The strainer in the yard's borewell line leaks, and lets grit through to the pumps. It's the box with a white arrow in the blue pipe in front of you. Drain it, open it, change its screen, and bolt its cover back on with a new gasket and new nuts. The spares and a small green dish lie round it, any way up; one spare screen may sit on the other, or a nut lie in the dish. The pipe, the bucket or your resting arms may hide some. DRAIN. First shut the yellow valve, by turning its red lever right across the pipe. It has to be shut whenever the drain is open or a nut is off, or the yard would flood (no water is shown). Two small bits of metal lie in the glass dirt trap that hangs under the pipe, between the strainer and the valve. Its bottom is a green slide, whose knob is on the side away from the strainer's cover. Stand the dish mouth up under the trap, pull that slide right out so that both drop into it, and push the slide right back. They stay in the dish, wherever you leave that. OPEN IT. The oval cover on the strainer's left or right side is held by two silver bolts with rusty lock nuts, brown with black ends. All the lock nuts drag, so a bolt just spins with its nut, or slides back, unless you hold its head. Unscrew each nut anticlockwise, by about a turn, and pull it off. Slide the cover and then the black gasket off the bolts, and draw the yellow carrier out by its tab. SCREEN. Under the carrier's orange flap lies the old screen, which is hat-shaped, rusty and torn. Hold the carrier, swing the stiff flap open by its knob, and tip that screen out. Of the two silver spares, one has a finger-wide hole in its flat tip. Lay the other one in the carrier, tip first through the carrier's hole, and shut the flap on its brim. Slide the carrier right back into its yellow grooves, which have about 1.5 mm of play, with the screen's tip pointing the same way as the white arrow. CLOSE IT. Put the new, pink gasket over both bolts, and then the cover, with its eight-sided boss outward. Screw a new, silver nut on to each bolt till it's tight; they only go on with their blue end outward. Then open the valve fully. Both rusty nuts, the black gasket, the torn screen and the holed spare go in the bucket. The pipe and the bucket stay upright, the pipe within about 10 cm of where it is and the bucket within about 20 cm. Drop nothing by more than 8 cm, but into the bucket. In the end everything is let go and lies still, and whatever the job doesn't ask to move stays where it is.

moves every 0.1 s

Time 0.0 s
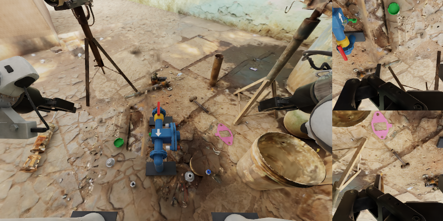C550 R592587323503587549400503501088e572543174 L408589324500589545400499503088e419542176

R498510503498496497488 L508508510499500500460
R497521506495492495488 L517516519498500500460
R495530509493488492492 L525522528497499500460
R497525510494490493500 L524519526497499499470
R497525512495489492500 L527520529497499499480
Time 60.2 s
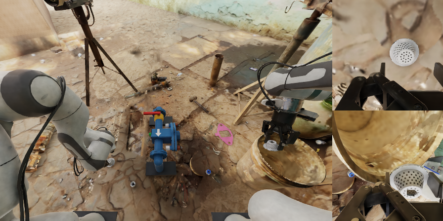C550 R624640311487579441515442420061e592522258 L401715323500600500549500413076e411550301

R523485501493504504490
R524486501494505505490
R523486500494504505490
R523486500495504505490
R520486501496504506490
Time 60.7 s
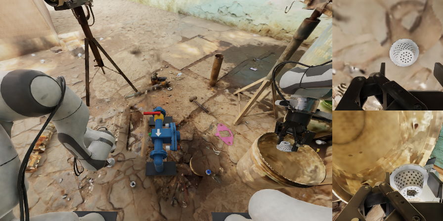C550 R636640309482576438510438422061e601525262 L401715323500600500549500413076e411550301

R514486502496503506490
R502489499499502507490
R493491498502502508490
R486491496504502508490
R483491496505502508490
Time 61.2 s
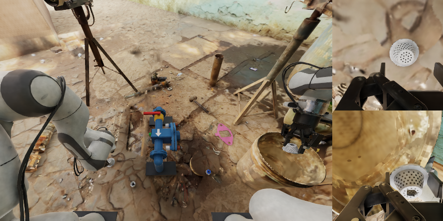C550 R643641307476574438508438422061e606527263 L401715323500600500549500413076e411550301

R480492497506503508490
R479493496507503508490
R479493496508503507490
R480491497507502506490
R482489499506501505490
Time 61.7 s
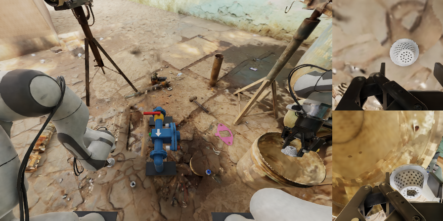C550 R641643305469575442507441420061e606527261 L401715323500600500549500413076e412550301

R482487501505500504490
R483487503504499503490
R483487504504499503490
R483487504504499503490
R486488503504499502490
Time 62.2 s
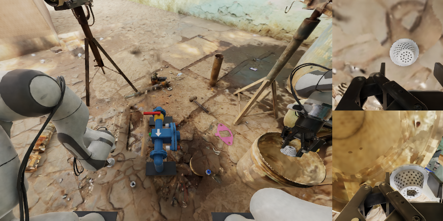C550 R639641305467576444508443418061e605526260 L401715323500600500549500413076e412549301

R490491502502499501520
R494495501501499501520
R497499500500500501520
R499502500500500501513
R501503500
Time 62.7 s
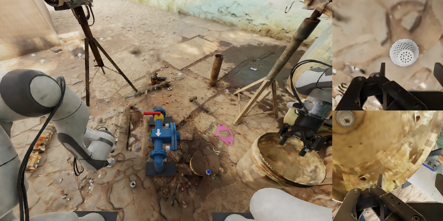C550 R637639305468577445510444417081e602524259 L401715323500600500549500413076e412549301

R501503501
R502502501
R502502502
R502502502
R502502502
R502502502
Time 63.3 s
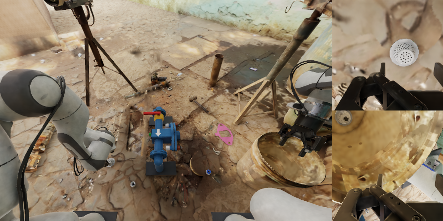C550 R637639305467577445510444417081e602524259 L401715323500600500549500413076e412549301

R502501502
R502500502
R501499502
R501499502
hold
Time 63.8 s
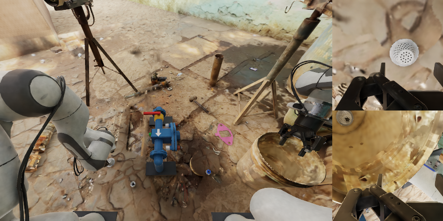C550 R637640305467577445510445417081e602525259 L401715323500600500549500413076e411550301

hold
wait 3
L501513500
L501524501
L501533501e441542512
L499533503
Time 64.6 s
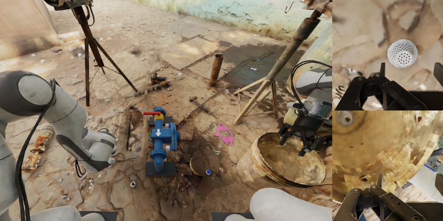C550 R637640306467577445510445417081e603525259 L401718322499600499548500412076e403554302

L499533505
L501529507
L503526509
L504520509502497500500
L503518509502497500500e493519507
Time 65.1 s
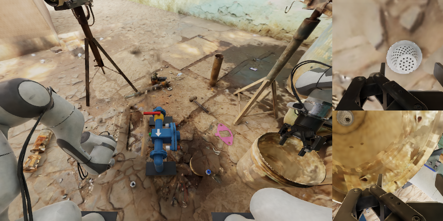C550 R637640306467577445510445417081e603525259 L401726321500600499547499412076e395563305

L503516508502497500500e496517506
L502515506501497500500
L502515503500497501500
L502515503
L502514505
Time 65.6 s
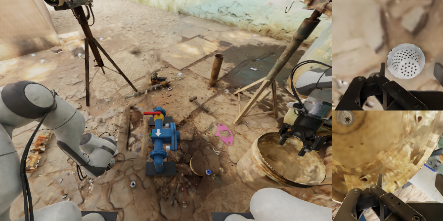C550 R637640306467577445510445417081e603525259 L401729322500600499547499412076e394565306

L501512506
L500510507
L500508507501497501500
L500507506
L500507505
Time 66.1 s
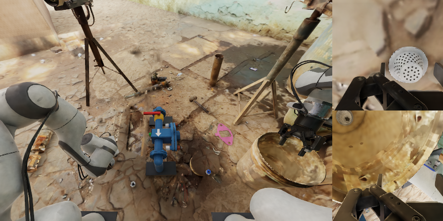C550 R637640306467577445510445417081e603525259 L401730323500600499549499413076e394567306

L500505503
L500503501
hold
L500499500501500500460
L500499500501501500460
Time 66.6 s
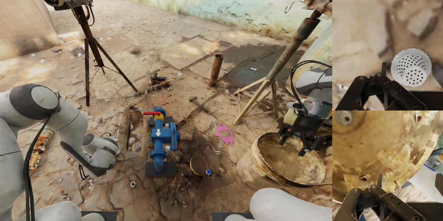C550 R637640306467577445510445417081e603525259 L401732323499600500550500413068e394569307

L501498499500500499460
L502498499500500499460
L502498499500500499460
L502498499500500499460
L502498499500500499460
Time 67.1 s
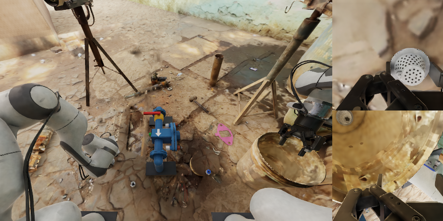C550 R637640306467577445510445417081e603525259 L401731324499600500550501413062e394569307

L502498499
L502498499
L502498499
L502498499
L502498499
L502498499
L502498499
L501498498
L500498498
L499498499
hold
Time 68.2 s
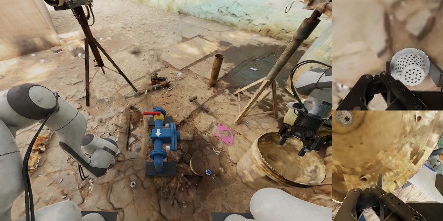C550 R637640306467577445510445417081e603525259 L402731323499600500550500413062e394569307

hold
hold
hold
hold
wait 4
R486494502495505500500 L501487500
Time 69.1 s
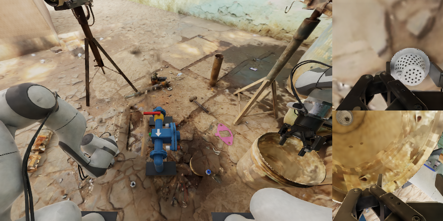C550 R637639305467576444509444418081e602525259 L401731323499600500550500413062e394567306

R472488505491509501500 L501474500
R467487508490510502500 L500468500
R460486512490512503500 L504459500500500498490
R457486514489514504500 L509454499499501496490
R461488513490514504500 L509457499499501496490e548448478
